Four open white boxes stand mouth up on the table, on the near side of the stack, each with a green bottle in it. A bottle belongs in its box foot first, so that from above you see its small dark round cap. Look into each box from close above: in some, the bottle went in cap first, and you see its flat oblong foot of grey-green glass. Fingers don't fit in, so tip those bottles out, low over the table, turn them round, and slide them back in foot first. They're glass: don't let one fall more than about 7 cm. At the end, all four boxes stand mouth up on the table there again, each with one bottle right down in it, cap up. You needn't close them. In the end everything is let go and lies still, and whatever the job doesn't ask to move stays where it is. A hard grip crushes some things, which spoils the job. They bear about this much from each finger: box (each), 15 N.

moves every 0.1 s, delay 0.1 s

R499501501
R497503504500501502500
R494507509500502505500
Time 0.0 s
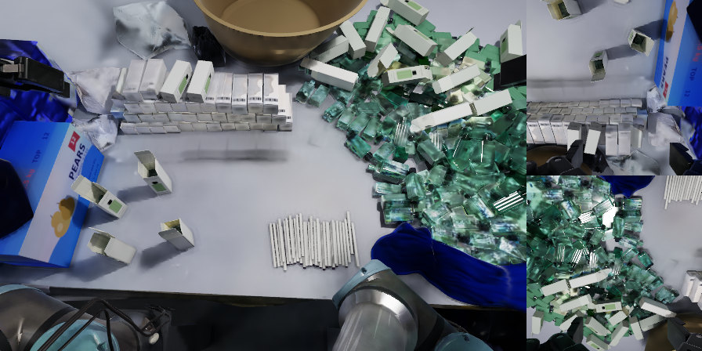C565 R590583325502587550400502500087 L414590329502590545400500504087

R489513516500503508500
R484518522501504512500
R477524528500505516500
R470530533500506519500
R463536537499508522500
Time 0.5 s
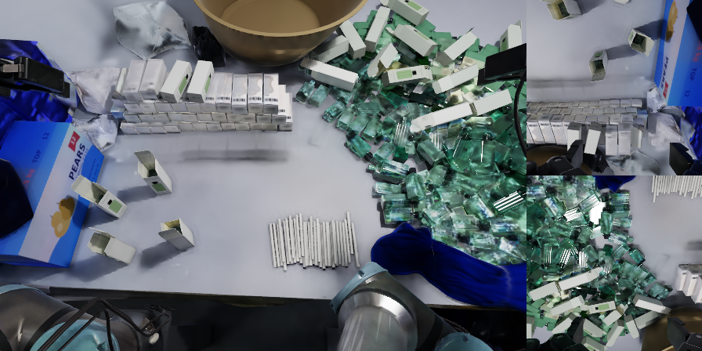C565 R586587330496586550400493503087 L414590329502590545400500504087

R455541540497509525500
R446546541495510528500
R437550540493510530500
R428555537490511532500
R420558533487512533500
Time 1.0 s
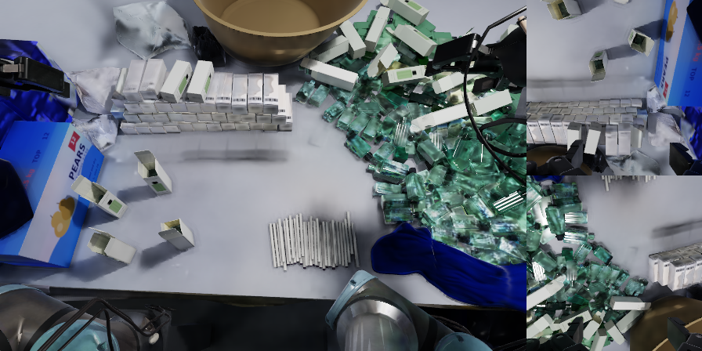C565 R570601343475584548408465514087 L414590329502590545400500504087

R412561527484512534500
R404564520481513534500
R398565512478513534500
R393566502475513534500
R390566492471512533500
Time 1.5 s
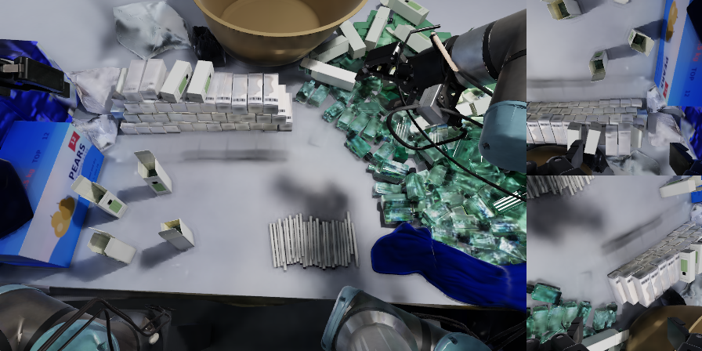C565 R543619349452579538428440534087 L414590329502590545400500504087

R389566481469512531500
R389565471466511529500
R391563461464511526500
R394560452462510524500
R398556444461509521500
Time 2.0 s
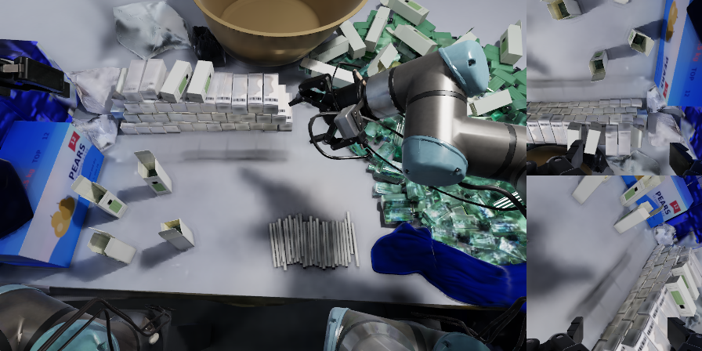C565 R510639342432570519454438563087 L414590329502590545400500504087

R404553438460508519500
R412549433461507516500
R420544430461507514500
R428540429463506511500
R436535429464505509500
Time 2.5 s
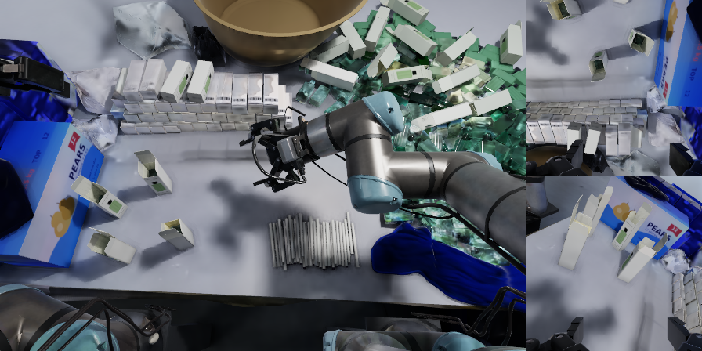C565 R485652326421562501468459585087 L414590329502590545400500504087

R445531432467504507500
R453527436470503505500
R461522442474502504500
R469518450478502502500
R477514460482501502500
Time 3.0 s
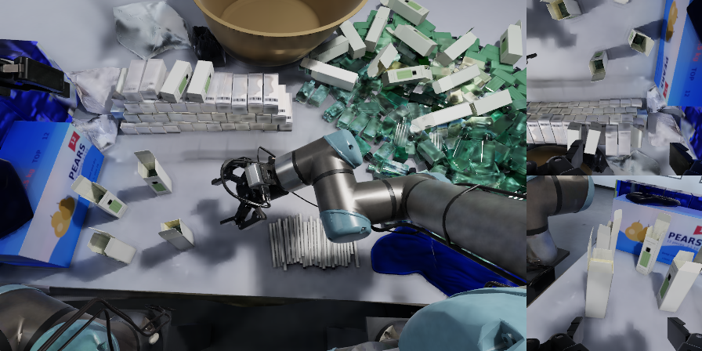C565 R469661306417553485474487596087 L414590329502590545400500504087

R484510471487501501500
R490506481491500501500
R494504489495500500500
R497502494
R498501497
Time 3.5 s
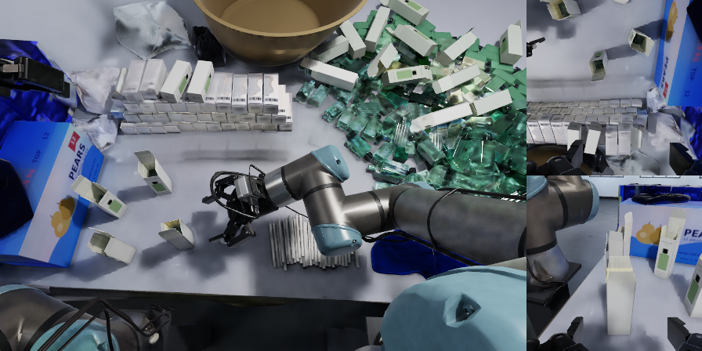C565 R464664298416550479475499597087 L414590329502590545400500504087

hold
hold
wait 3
R496502501
R486507500
R472514498500499500500
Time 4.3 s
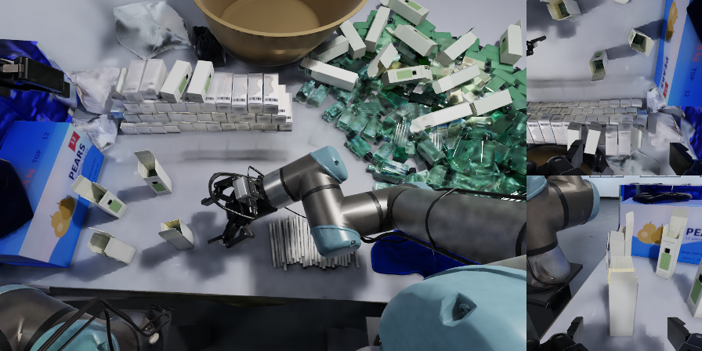C565 R463665297416550478475500597087 L414590329502590545400500504087

R458521494500498500500
R448526488
R447527484500497500500
R455523484
R468516487
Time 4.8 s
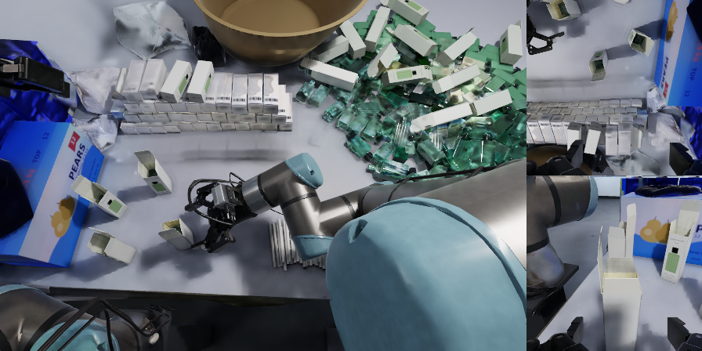C565 R451671295417550476473500596087 L414590329502590545400500504087

R481510492
R490505496
R495503498
R498501500
hold
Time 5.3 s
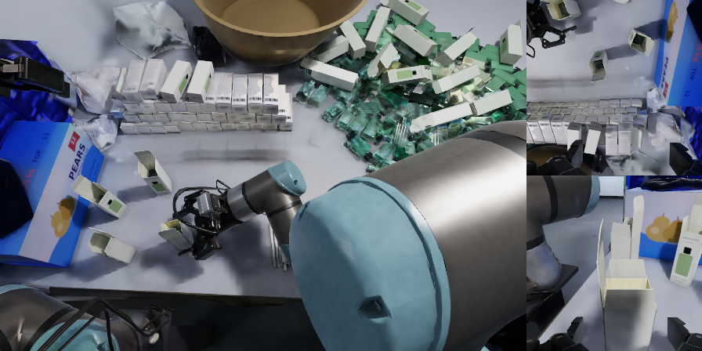C565 R445674292417550475472501596087 L414590329502590545400500504087

hold
hold
hold
R500500500500500500460
R500500500500500500460
R500500500500500500460
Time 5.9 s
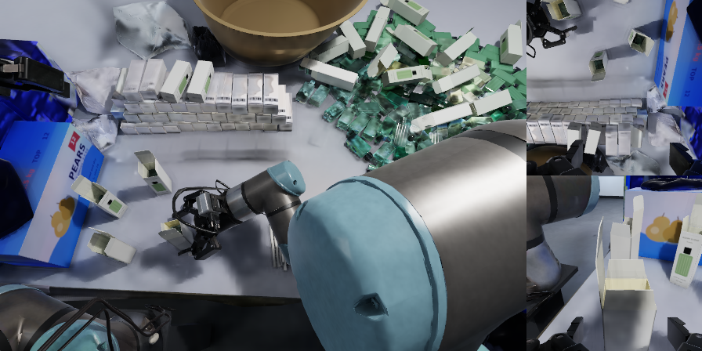C565 R445674292417550475472500596087 L414590329502590545400500504087

hold
R500500500500500500467
R500500500500500500481
R500500500500500500493
R500500500500500500493
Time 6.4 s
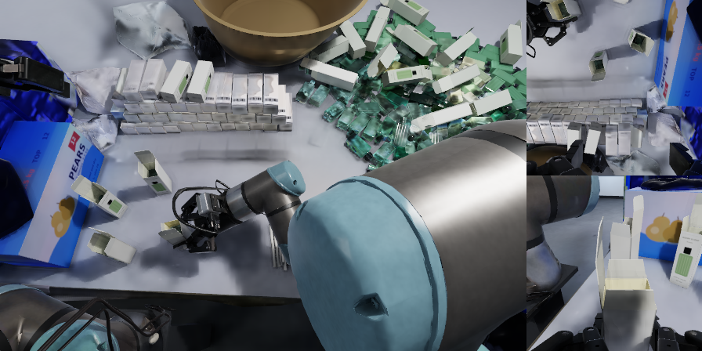C565 R445674292417550475472500596044 L414590329502590545400500504087

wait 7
R500495500
R500491500
R500486500
R500483500
R500486500
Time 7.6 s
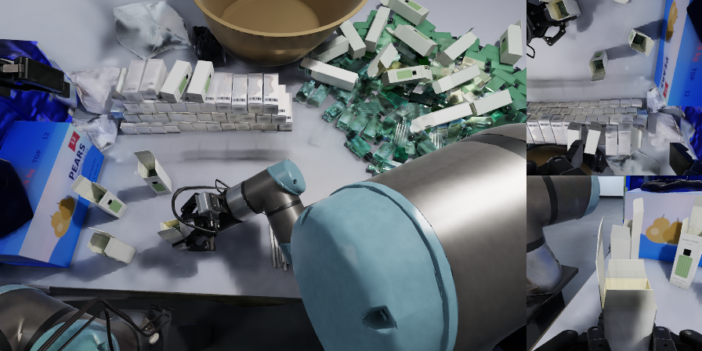C565 R445672292417550475472501596040 L414590329502590545400500504087

R500490500
R500494500
R500496500
R500498500
hold
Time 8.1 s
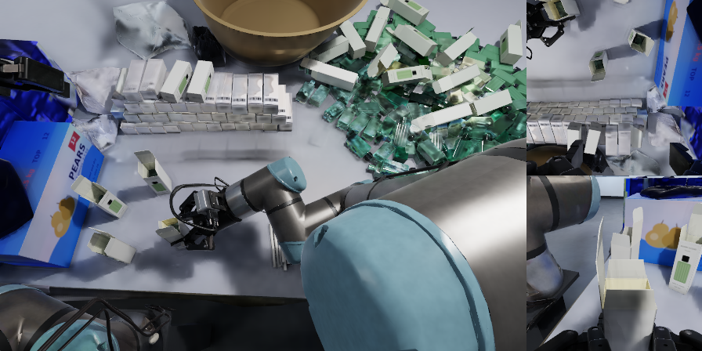C565 R445670292417550475472501596040 L414590329502590545400500504087

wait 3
R504501500497503493500
R509501500494506486500
R513501499492509479500
R516500499490510474500
R518500498489511472500
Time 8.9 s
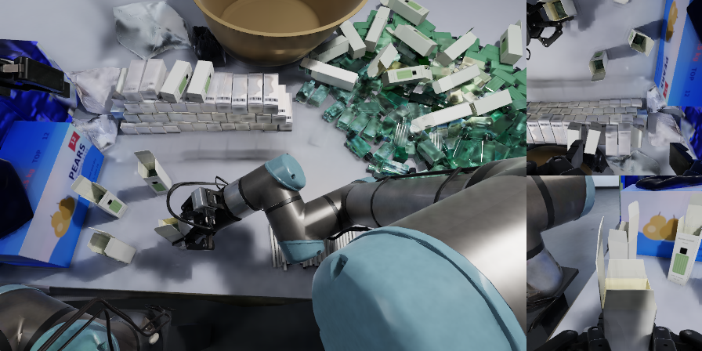C565 R447670292423559477477508597040 L414590329502590545400500504087

R519501498489511471500
R520501498488512470500
R520502498488512470500
R520502497488512470500
R520502497488512470500
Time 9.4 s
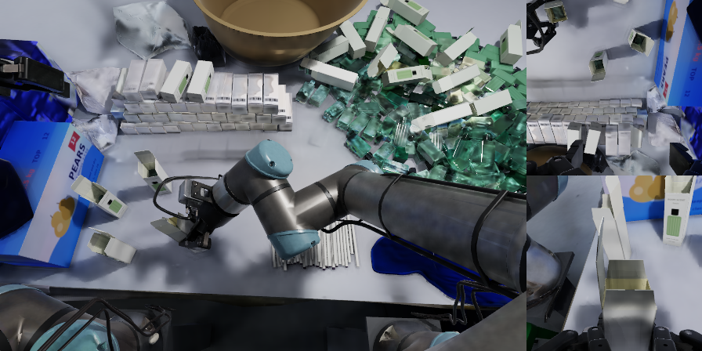C565 R453670292441577477494525597040 L414590329502590545400500504087

R520502497489512470500
R520502497489512470500
R520502497489511470500
R520502498488511470500
R520502498488511470500
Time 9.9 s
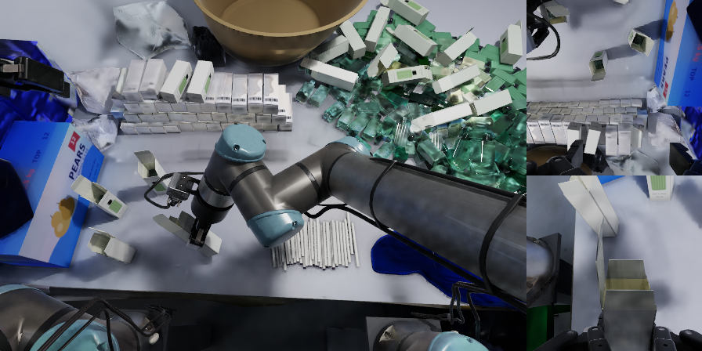C565 R458671291462588473513534593040 L414590329502590545400500504087

R520503497488512469500
R520502497488512469500
R520502497488512469500
R520502497488512470500
R520502497488511470500
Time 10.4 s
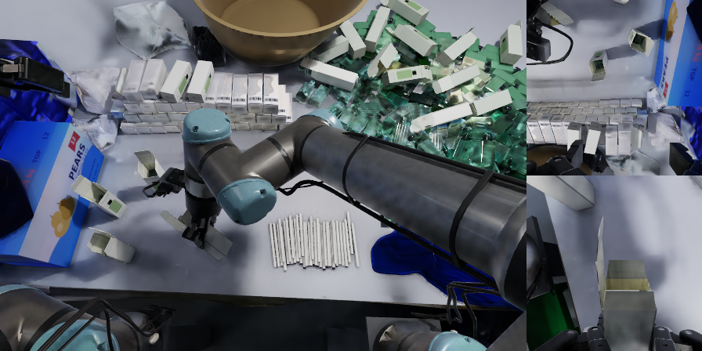C565 R464672290487593465535538586040 L414590329502590545400500504087

R520502497488511470500
R520502497488511470500
R520502497488511469500
R520502496488512469500
R520501496489512469500
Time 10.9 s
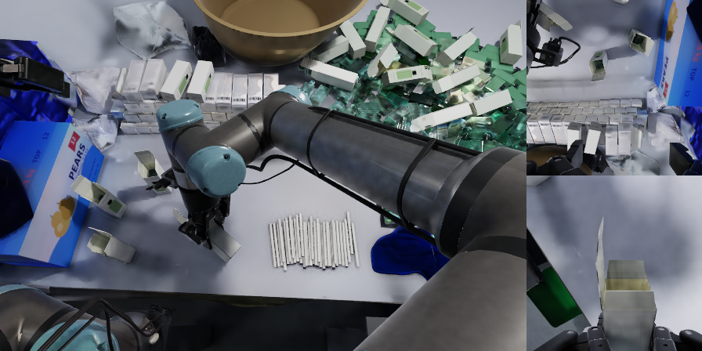C565 R470673290510588454556533576040 L414590329502590545400500504087

R520501496489512469500
R520501497488511469500
R520501497488511470500
R519501497488511470500
R519501497488511470500
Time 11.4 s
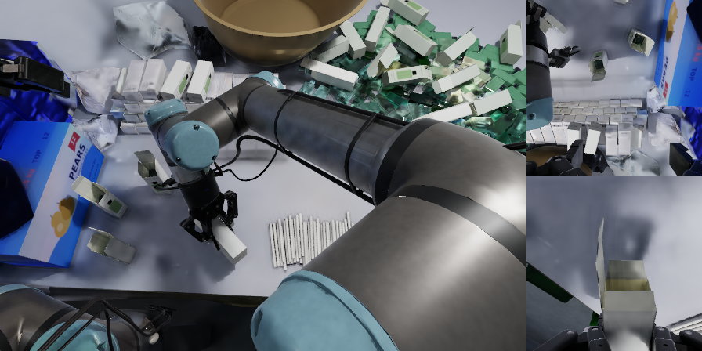C565 R477673289532574440575519563040 L414590329502590545400500504087

R519501497488512470500
R519500498488512469500
R514499498490509476500
R510497499491506482500
R506496500493503488500
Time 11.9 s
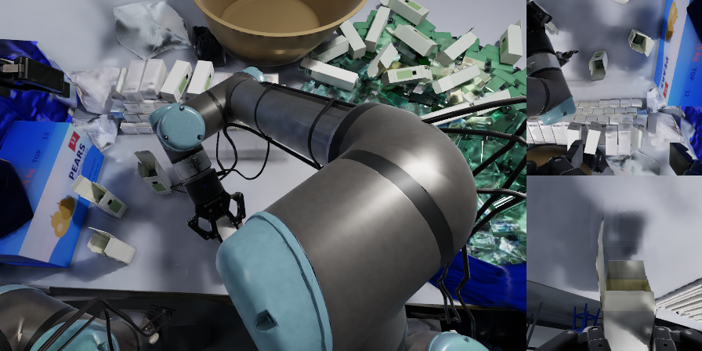C565 R481673288542557429584504554040 L414590329502590545400500504087

R503496501494501492500
R501496501494501494500
R501495501494500496500
R503496495495500497500
R506496490497500498500
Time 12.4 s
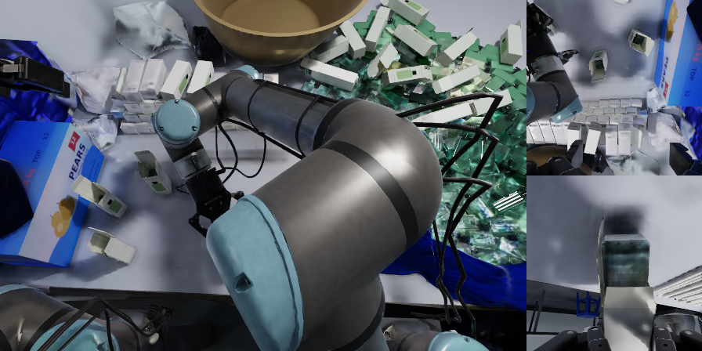C565 R482672288546548425585500552040 L414590329502590545400500504087

R509497486
R510498483
R511497482
R510497482
R509498483
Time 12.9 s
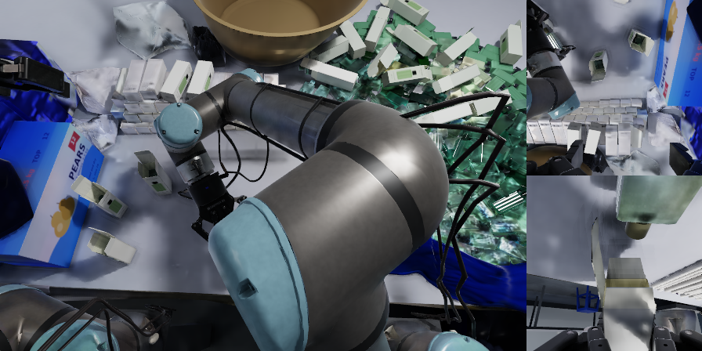C565 R485671284546546424585500552040 L414590329502590545400500504087

R509498485
R508498486
R507499487
R506499488
R506499490
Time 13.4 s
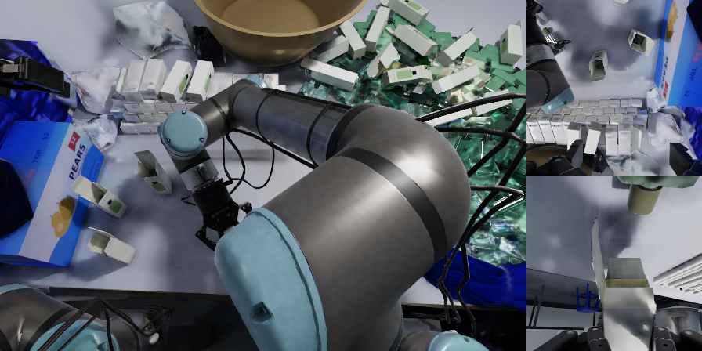C565 R487670280546546424585500552040 L414590329502590545400500504087

R505499491
R504499493
R505495491505500503500
R506492489509500506500
R507489488513500508500
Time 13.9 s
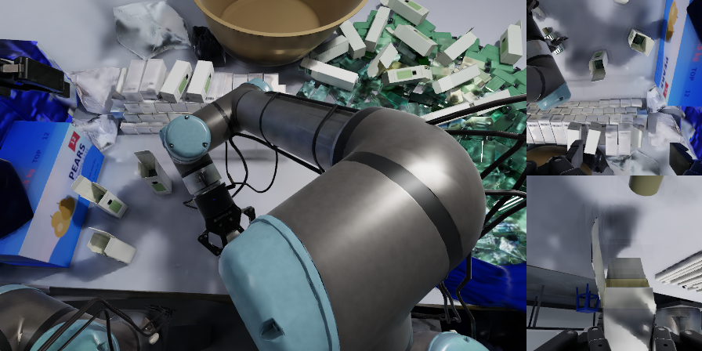C565 R489670278546547425585500552040 L414590329502590545400500504087

R505490490511500507500
R504493493508500505500
R502496495505500502500
R501498497
R501499498
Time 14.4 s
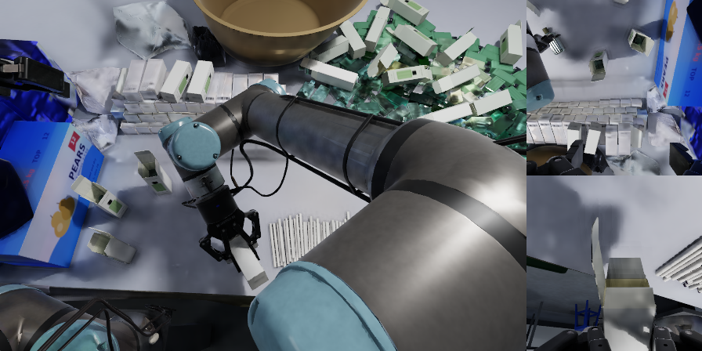C565 R490668275542557430585500552040 L414590329502590545400500504087

hold
hold
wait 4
R494501503506500504500
R488502506513500508500
R488502506514500509500
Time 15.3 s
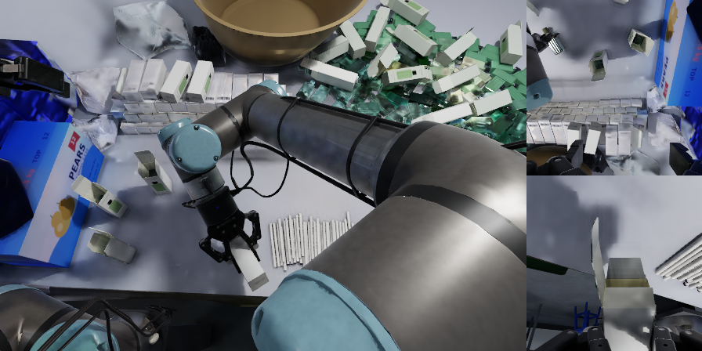C565 R490668275542559431585500552040 L414590329502590545400500504087

R484502508518500511500
R482502508520500512500
R484502507518500511500
R482502508520501512500
R481502509522501513500
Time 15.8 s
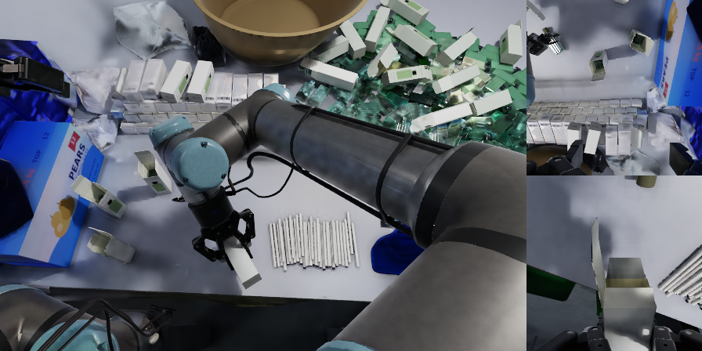C565 R485668277535574443585500552040 L414590329502590545400500504087

R484501508518501511500
R483501509520500512500
R481501510521500513500
R484501508518500511500
R482501509520500512500
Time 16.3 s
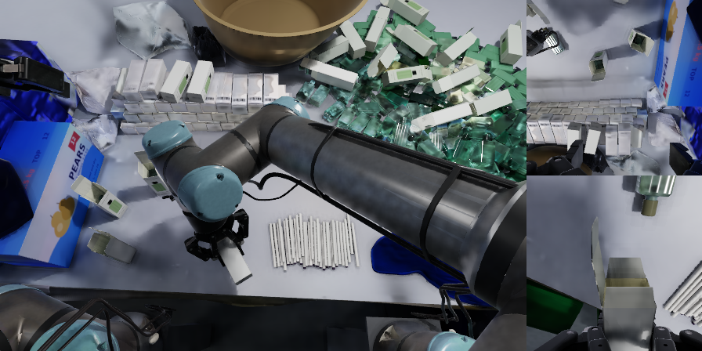C565 R480669280525588460586500551040 L414590329502590545400500504087

R481501510521500513500
R484501508518500510500
R482501509520500512500
R481501509522500512500
R484501508518500511500
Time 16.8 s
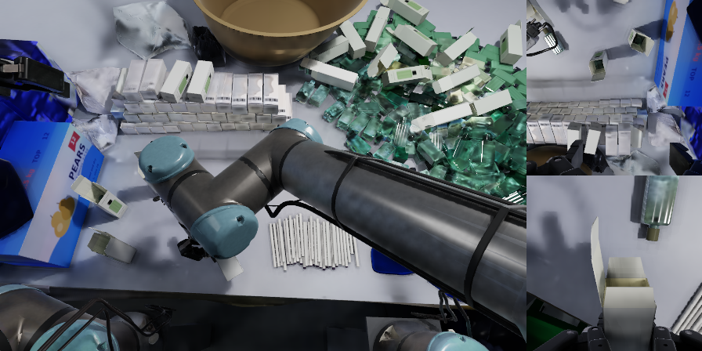C565 R475670283513597479586499551040 L414590329502590545400500504087

R483501509520500512500
R481500510521500513500
R484500508518501511500
R482500509520501512500
R481500509522501513500
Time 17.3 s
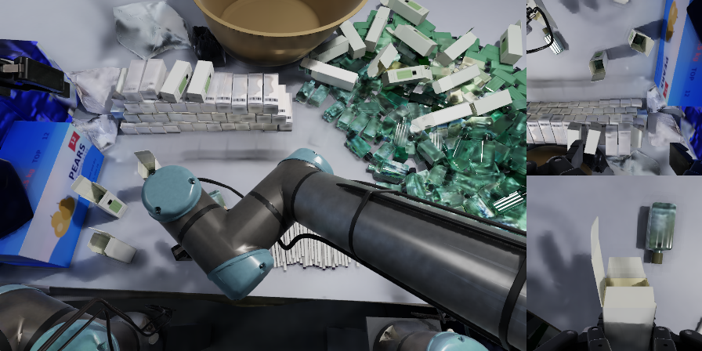C565 R470670285501600500586499551040 L414590329502590545400500504087

R484500508518500511500
R483500508520500512500
R482499509521500513500
R485499508518500511500
R483500508520500512500
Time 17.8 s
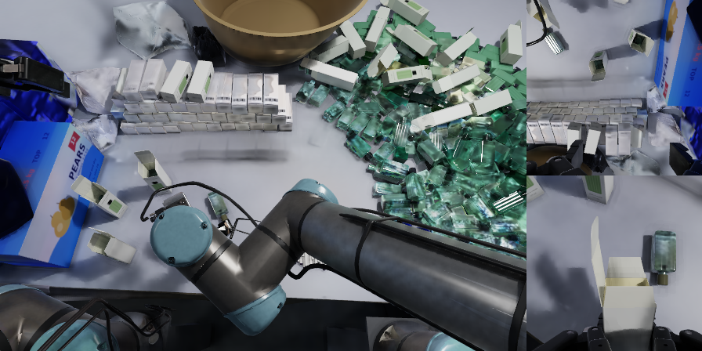C565 R464670288487597523586500551040 L414590329502590545400500504087

R482500509521500512500
R484500507518500510500
R483500508520500511500
R482500508521500512500
R485500507518500511500
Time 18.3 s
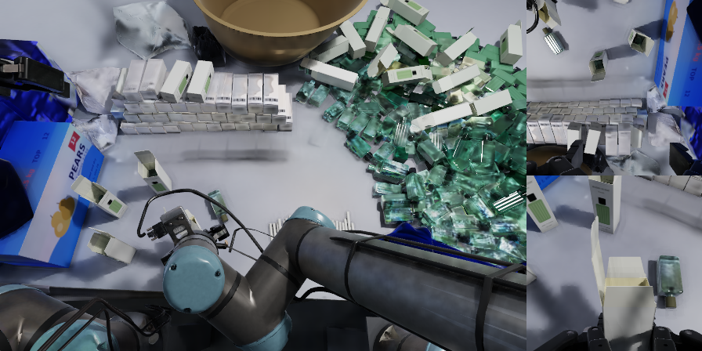C565 R459670291477589540586499551040 L414590329502590545400500504087

R484500507519501511500
R485500507518501511500
R485500507518501511500
R485501507518500511500
R486501507517500510500
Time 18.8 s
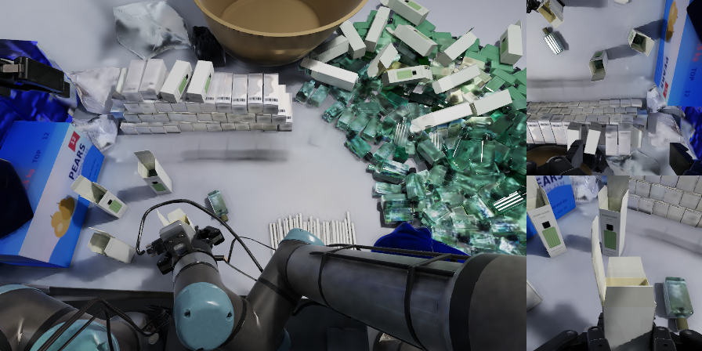C565 R454669293467575558587500550040 L414590329502590545400500504087

R487501506516500509500
R488501506515500508500
R490502505513500508500
R491503504511500507500
R491503504510500506500
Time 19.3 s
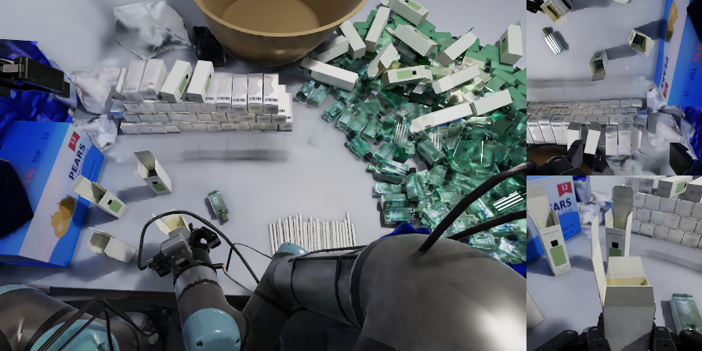C565 R450670295461563568587500550040 L414590329502590545400500504087

R492504503509500505500
R493504503508500504500
R494504503507500504500
R494504503506500504500
R495504503505500503500
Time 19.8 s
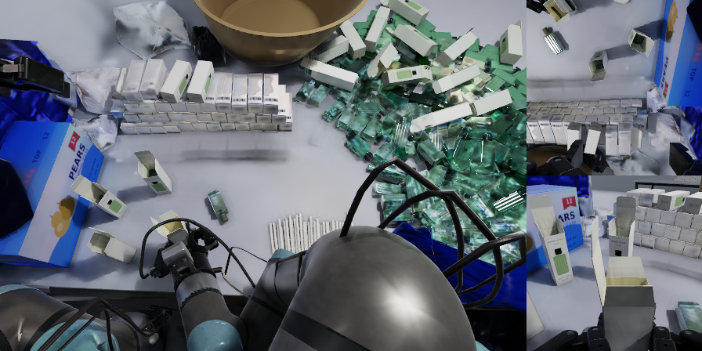C565 R448671296458554573587500550040 L414590329502590545400500504087

R495503502505500503500
R496503502504500502500
R497503501503500502500
R498504501
R499504501
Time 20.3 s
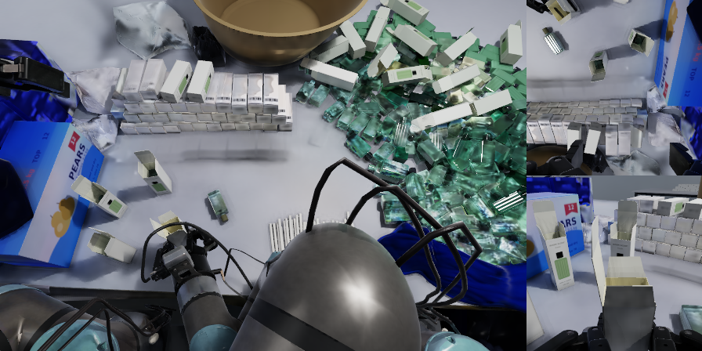C565 R447671296457549575587500550040 L414590329502590545400500504087

R499504501
R499505500
R499505500
R499505500
R499505500
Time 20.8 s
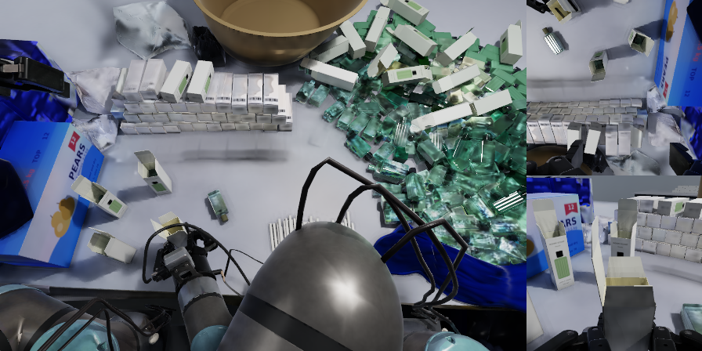C565 R447672296456549576587500550040 L414590329502590545400500504087

R500505500
R500504501
R500503501
hold
hold
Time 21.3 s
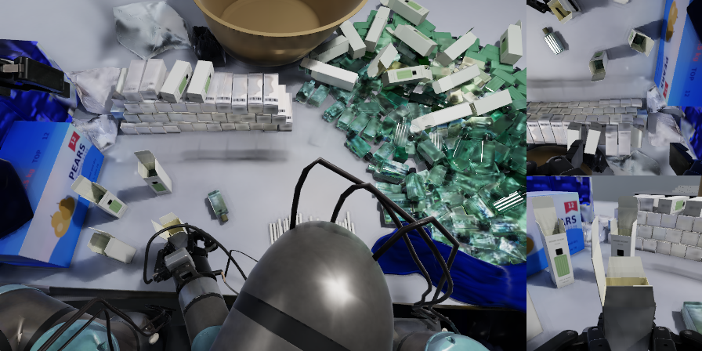C565 R447674296456549576587500550040 L414590329502590545400500504087

hold
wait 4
R500500499500500500516
R500499499500500499516
R503496494500500499516
R505492491500500499515
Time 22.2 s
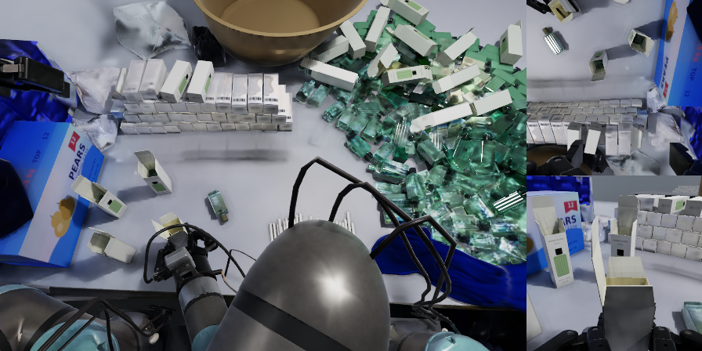C565 R447674297456549576587500550053 L414590329502590545400500504087

R507487487
R507487488
R508486486
R509486486
R509485484
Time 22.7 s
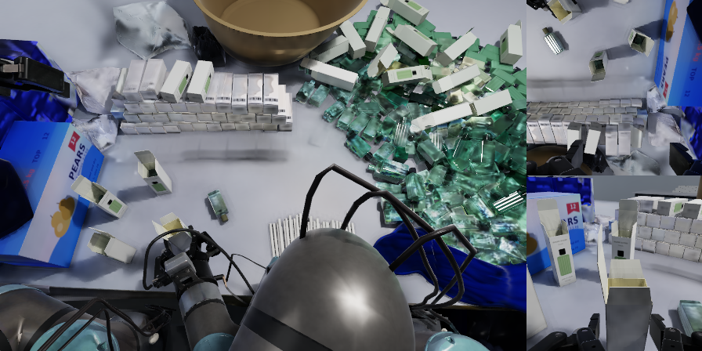C565 R449671293457549576587499550056 L414590329502590545400500504087

R508487486
R508486486
R509486485
R510485485
R509486486
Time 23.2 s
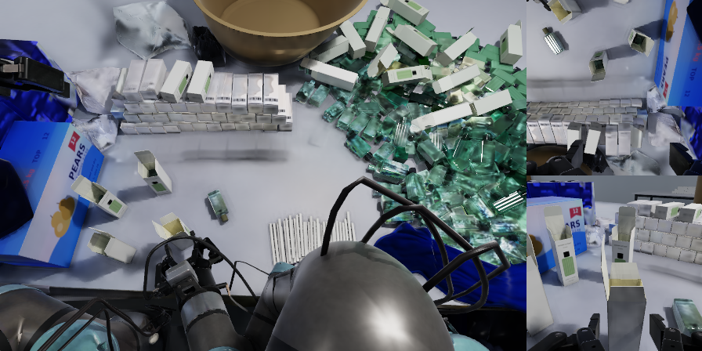C565 R451667289457549576587499550056 L414590329502590545400500504087

R509486486
R509485486
R509485485
R508487487
R508486486
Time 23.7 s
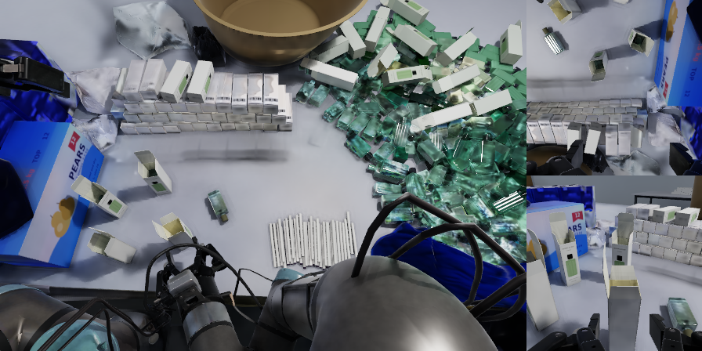C565 R453663285457549576587499550056 L414590329502590545400500504087

R509486485
R510485484
R509487486
R506490490
R504493494
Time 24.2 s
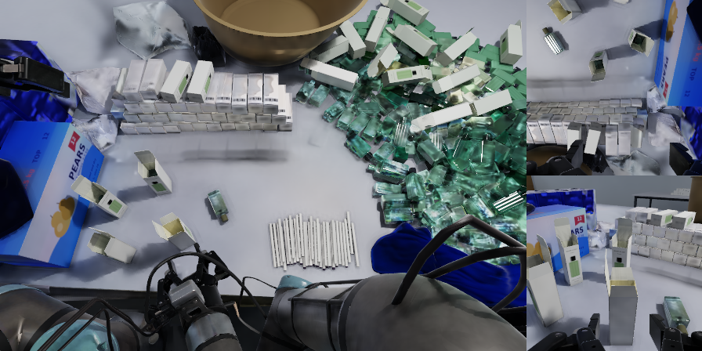C565 R456659280457549576587499550056 L414590329502590545400500504087

R502496497
R502497498
R501498499
hold
hold
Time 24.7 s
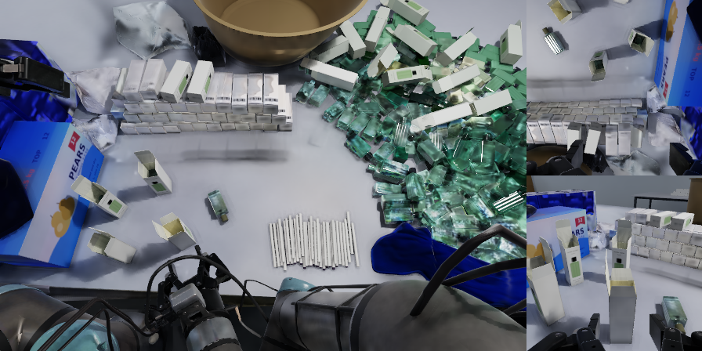C565 R456659280457549576587499550056 L414590329502590545400500504087

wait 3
R505504507498500498500
R519514524493502494500
R539528542485503489500
R559540553477505486500
R570545551473506487500
R564540540475506490500
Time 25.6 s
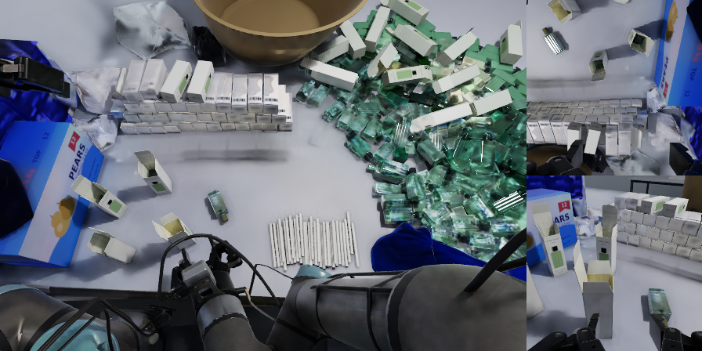C565 R464664288463559571588498548056 L414590329502590545400500504087

R547529525481504494500
R530518513488503497500
R516509506494501498500
R508504502497500499500
R503502501
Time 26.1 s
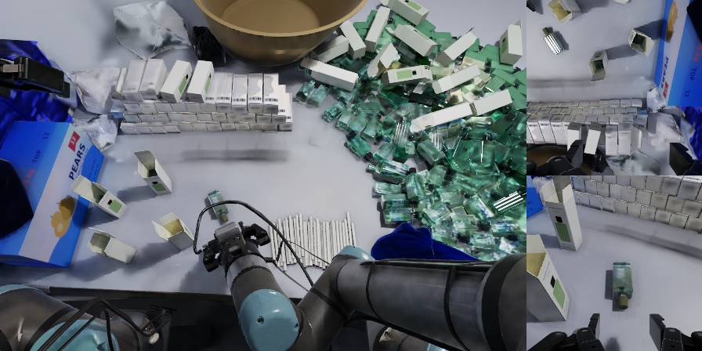C565 R477672296470574561590500544056 L414590329502590545400500504087

hold
hold
hold
hold
hold
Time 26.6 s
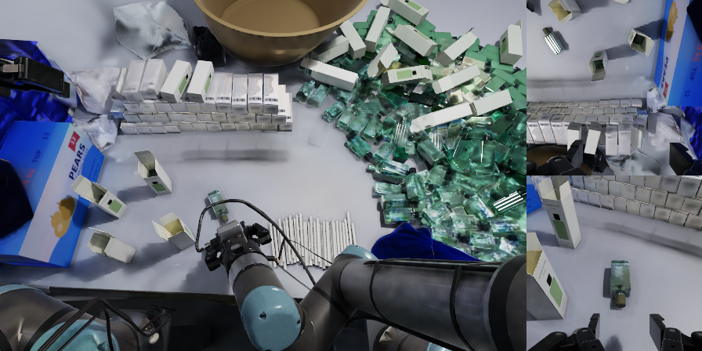C565 R478672296470574560589500545056 L414590329502590545400500504087

hold
R496507507
R488524521500501500500
R481542535
R480548538
R485540531
R490528520
R495516511
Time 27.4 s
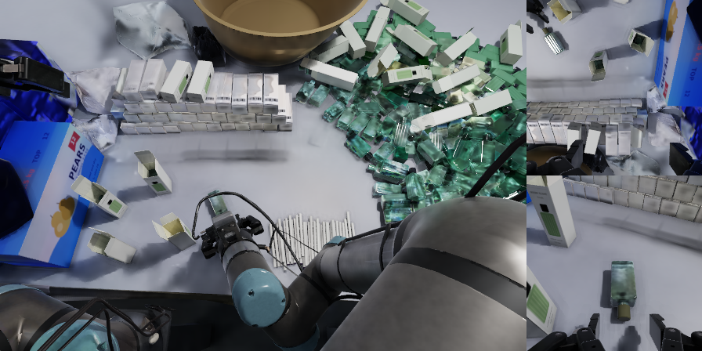C565 R474682304471574560590500544056 L414590329502590545400500504087

R498508506
R499504503
R499502502
hold
hold
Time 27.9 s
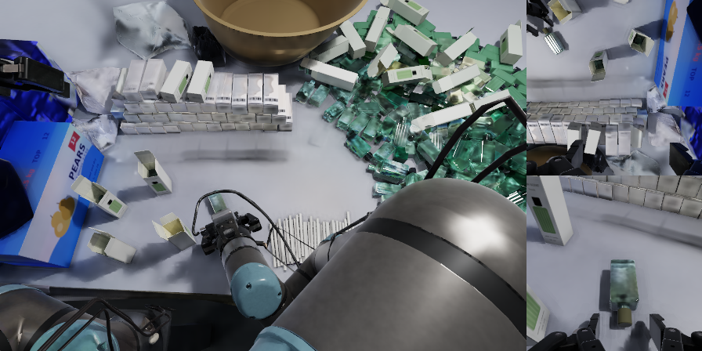C565 R473685306471574560590500544056 L414590329502590545400500504087

hold
hold
hold
R501500499500501500460
R501500499500501500460
R501500499500501500460
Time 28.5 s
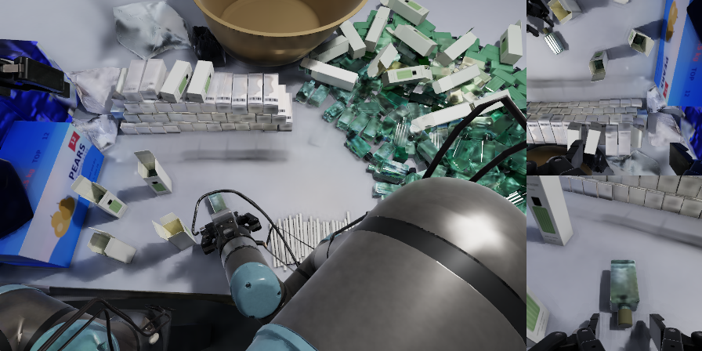C565 R473685306471574560590500544056 L414590329502590545400500504087

R500499500
R500499500500500500460
R500499500500500500473
R500499500500500500484
R500500500500500500484
